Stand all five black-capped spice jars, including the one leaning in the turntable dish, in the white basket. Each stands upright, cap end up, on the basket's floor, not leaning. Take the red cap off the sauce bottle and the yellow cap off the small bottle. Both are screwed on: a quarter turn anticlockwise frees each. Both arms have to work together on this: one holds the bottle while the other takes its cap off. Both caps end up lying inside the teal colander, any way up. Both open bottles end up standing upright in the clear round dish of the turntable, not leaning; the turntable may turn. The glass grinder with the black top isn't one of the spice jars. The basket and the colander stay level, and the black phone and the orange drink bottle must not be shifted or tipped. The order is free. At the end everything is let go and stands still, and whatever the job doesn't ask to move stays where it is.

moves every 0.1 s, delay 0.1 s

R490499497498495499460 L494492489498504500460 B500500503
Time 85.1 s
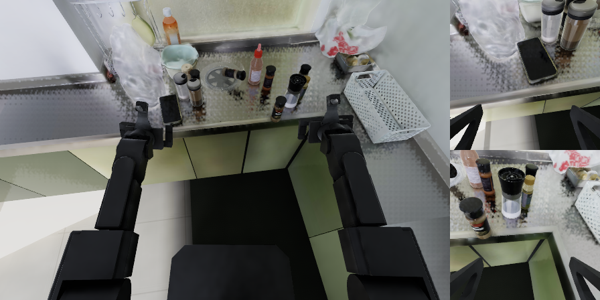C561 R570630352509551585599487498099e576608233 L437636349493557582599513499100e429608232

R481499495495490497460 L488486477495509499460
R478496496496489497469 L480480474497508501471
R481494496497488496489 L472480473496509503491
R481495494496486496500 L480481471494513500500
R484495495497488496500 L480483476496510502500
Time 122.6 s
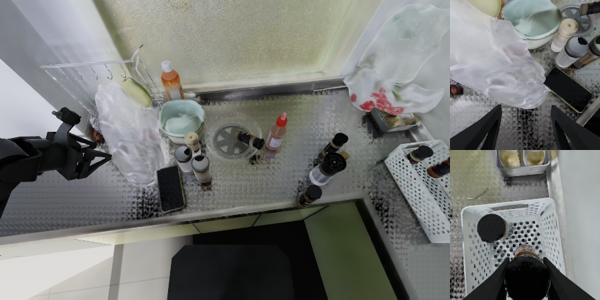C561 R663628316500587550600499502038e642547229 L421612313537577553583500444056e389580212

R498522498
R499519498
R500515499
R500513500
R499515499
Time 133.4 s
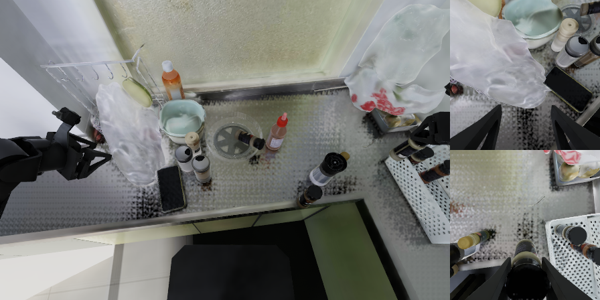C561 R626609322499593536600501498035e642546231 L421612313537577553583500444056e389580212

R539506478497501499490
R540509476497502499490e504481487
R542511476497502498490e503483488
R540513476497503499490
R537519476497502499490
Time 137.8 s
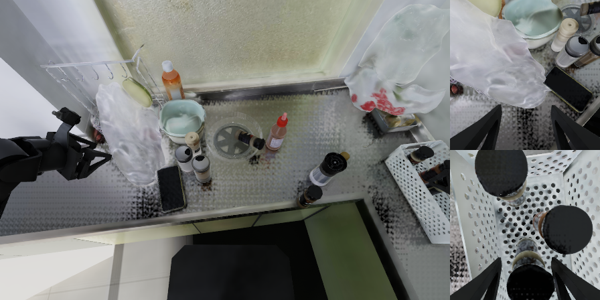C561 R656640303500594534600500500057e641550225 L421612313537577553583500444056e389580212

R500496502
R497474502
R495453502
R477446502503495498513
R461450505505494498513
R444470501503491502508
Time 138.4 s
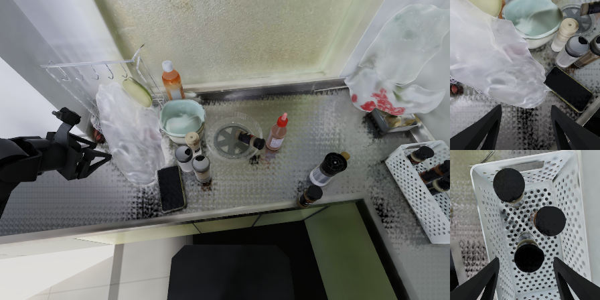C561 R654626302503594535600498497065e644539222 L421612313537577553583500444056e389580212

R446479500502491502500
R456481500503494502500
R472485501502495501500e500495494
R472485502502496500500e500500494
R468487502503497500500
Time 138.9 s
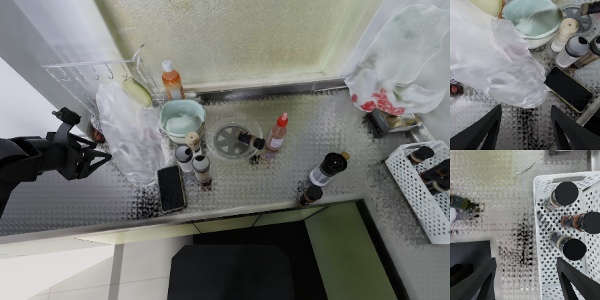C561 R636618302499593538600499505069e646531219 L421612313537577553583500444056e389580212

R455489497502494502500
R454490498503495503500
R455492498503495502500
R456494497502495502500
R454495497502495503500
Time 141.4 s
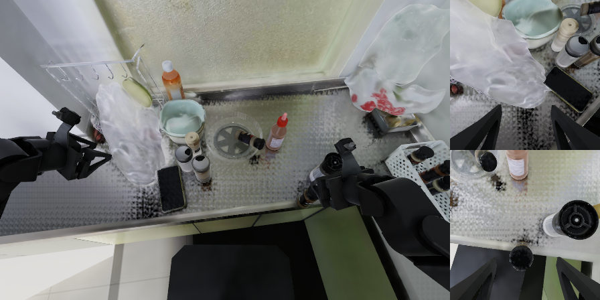C561 R562622296487587548597500526069e625578223 L421612313537577553583500444056e389580212

R495509500
R495509500
R495508500
R495509499
R496506500
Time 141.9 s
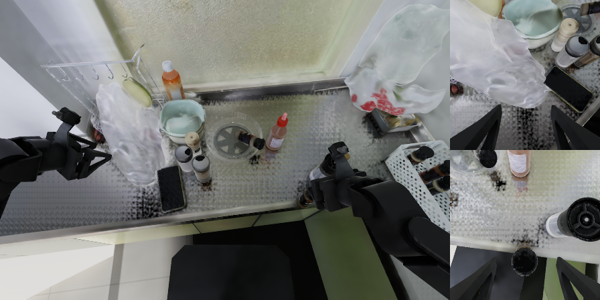C561 R560625296488587548597499526069e623580223 L421612313537577553583500444056e389580212

R498504500
R498502500
R498501500
R498501500
hold
R500513499
R503525498
R504535495
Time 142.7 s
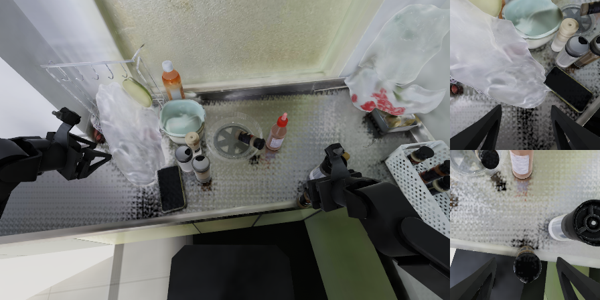C561 R559628298487585551596499526069e622581223 L421612313537577553583500444056e389580212

R503538493496501500500
R500529494497500500500
R502519496
R501509496498500500460
R500504496498501500460
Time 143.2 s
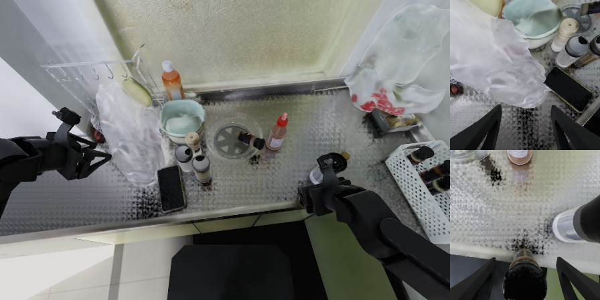C561 R560640297488586550596499527063e620583222 L421612313537577553583500444056e389580212

R499502497499501501460
R498501497500500501465
R499502496499500501466
R499502496499500500466
R500477497
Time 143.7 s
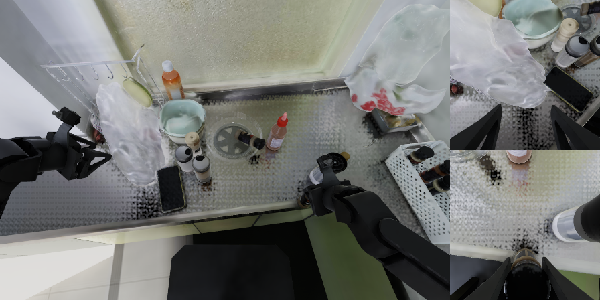C561 R560640297488586550596499526036e620583222 L421612313537577553583500444056e389580212

R499452497
R497455503503499501490
R500470509506498501490
R504489508504499500490
R506492507503500499490
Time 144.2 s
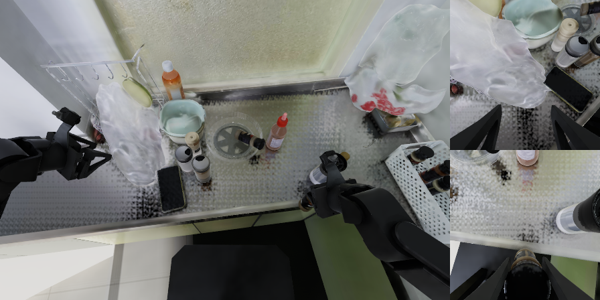C561 R557631294486588546596502527036e621582222 L421612313537577553583500444056e389580212

R507493506
R507494506
R505494505
R502495504
R500496503
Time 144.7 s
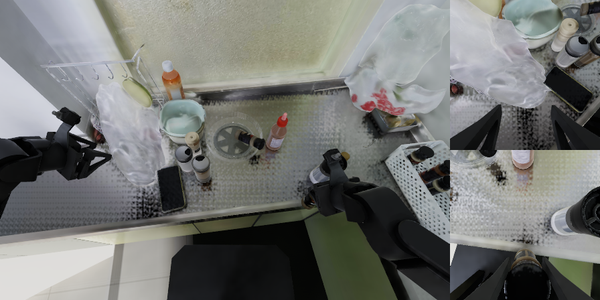C561 R559630295487587547596500526036e622581222 L421612313537577553583500444056e389580212

R499497502
R500497501
hold
hold
hold
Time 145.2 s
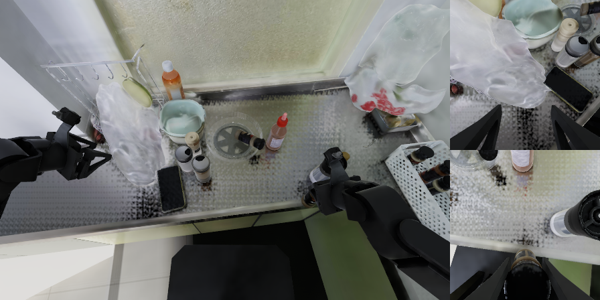C561 R559629295487587548596500526036e623581222 L421612313537577553583500444056e389580212

hold
R513494501 L513499504500501499500
R527489502500502500490 L526498507500502499500
R540485503501503498490 L538494511502504499500
R524493498 L530494509503504498500
R522494496 L530494508502504498500
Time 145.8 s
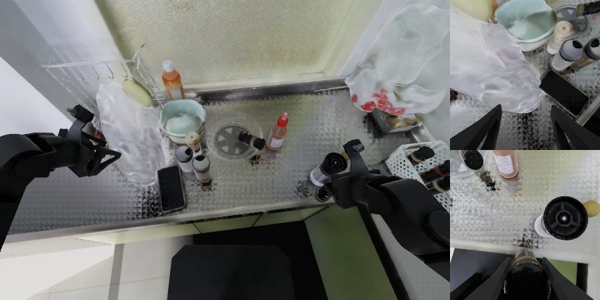C561 R570624298488586549597500524036e629572221 L428612314538577551581499441056e391583215

R526492497499502501490 L531495510501504499500
R539489498499503498490 L542493513503506498500
R541489500499503498490 L542493513503506498500
R538492497499502499490 L541493512502505498500
R540494497499503498490 L541492512502505498500
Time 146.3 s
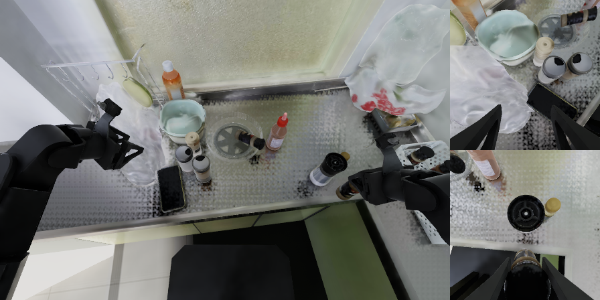C561 R583618298487586550598502522036e637559218 L442611318542577549577499436056e396588223

R543495496498504497490e512468488 L541492512502506498500
R544495497498504498490e510468488 L541492512502506498500
R543496496499504498490 L539492513503505498500
R545497495499504497490 L540493512502505498500
R545497494498504498490 L540494511501505498500
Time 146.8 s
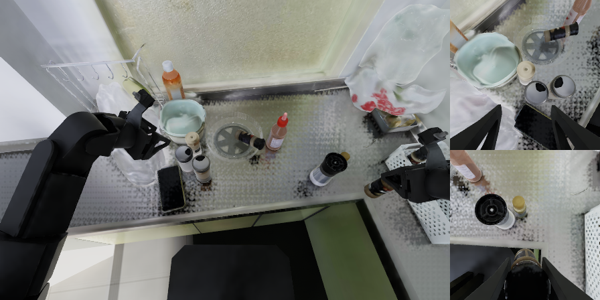C561 R600613298489585551598502518036e643543213 L460609323547575546571499430056e404594233

R545498493498504498490 L539493512502505499500
R546498493498505497490 L539493512501505499500
R546499492498505498490 L540495512501505498500e517503528
R545499492498505498490 L538495513501505498500e516501527
R547501491499506498490 L537498511500505500500
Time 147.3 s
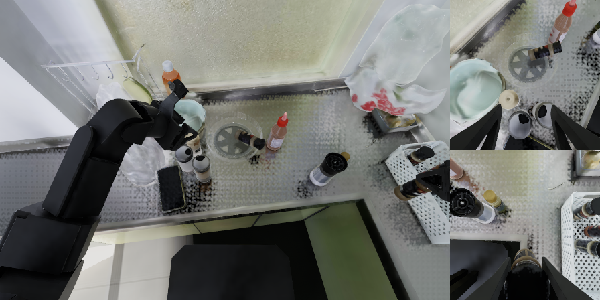C561 R615610295491586550599501516036e644531208 L476607327551573544566500424056e412597243

R546502489499506499490e494503477 L539497513500504499500
R546505485498507500490 L540496512500505498500
R548508485499508500490 L537497512501505499500
R548509485498507499490 L537498513501505499500e519497526
R546509484498507500490 L538498511500505499500e519496526
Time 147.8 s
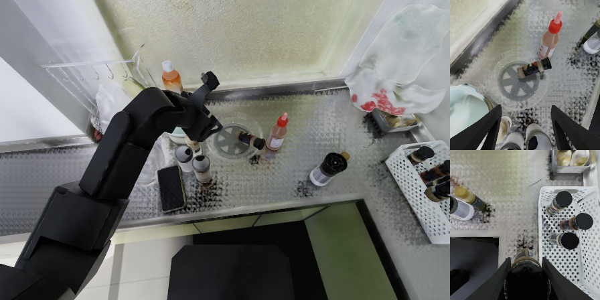C561 R632608294494586551599500513035e643530201 L492606332555573541560500420056e421598254

R546513485498507500490 L538498512500505499500
R547517486498507500490 L539498513501505499500
R545518486497507499490 L539500512500505499500
R542524489497507499490e502506509 L539500511500505499500
R538525497498505499490e504507518 L539501512500505500500
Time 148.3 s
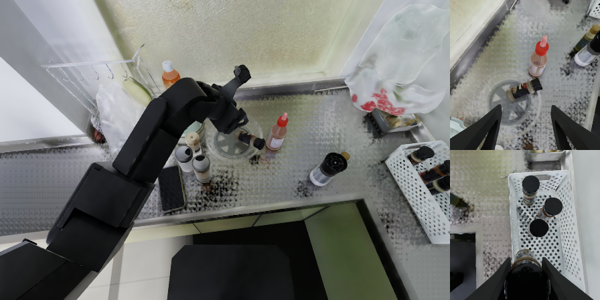C561 R652613289497586551600500506035e643530201 L511605338560571536552500415056e432597266

R537524499498505499490 L538502511500505499500
R534530497497504499490 L538503512500505499500
R529535498498504499490 L536505511500504500500
R525535496497504499490 L535505511500504500500
R519524494497504499490 L524502506500503500500
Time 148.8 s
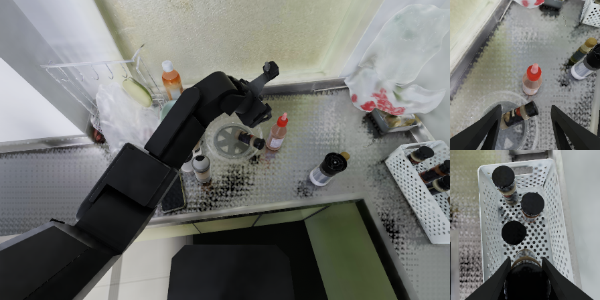C561 R663624293498586552600501503035e644535211 L527607343564570532546500411056e442594274

R512522492498504499490 L516506506
R505526490498502500490 L514509506
R501528489498502502490 L517509505
R503524490498503501490 L516505504e507492511
R504519491498503500490 L513503504e504492511
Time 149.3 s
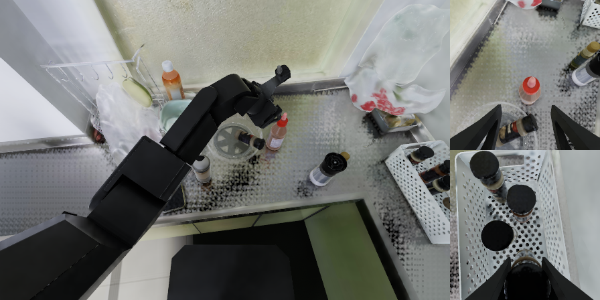C561 R666632294499586551600499502035e643541215 L534611345564570531544500410056e447593277

R503517492 L509503503
R502517491 L506504504
R502517491 L508504503
R501517491 L510502503
R501516492 L511499503501502500500
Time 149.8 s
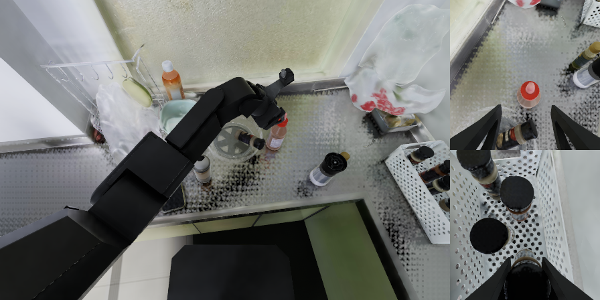C561 R667635294500586551600499501035e643545215 L536614346564570531544499410056e448591279

R501513491 L508498503e503493508
R501510492 L505497503
R501509492 L503497501
R501509492 L502497502
R500509491 L503497502
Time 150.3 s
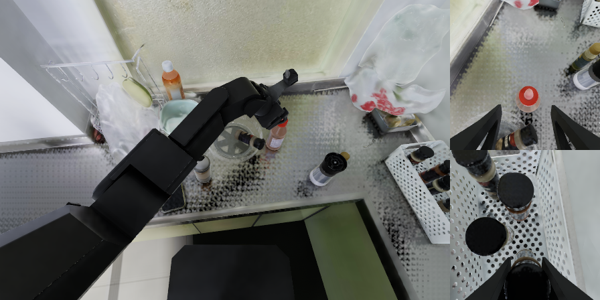C561 R667637294500586551600499501035e642546216 L538614346564570530542500409056e449590281

R500509491 L501498502
R500508493 L502498500
R501505495
R501502497
hold
